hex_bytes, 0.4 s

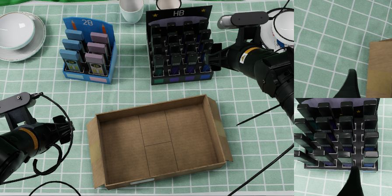R 173 646 392, -19 77 62, 98 11 16, 63. L -211 674 211, 10 89 44, 94 -23 26, 64. Camera 851, -1 92 39, 100 1 0

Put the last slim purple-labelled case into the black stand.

8187FF7D28348207F75AD80080080080080080059A
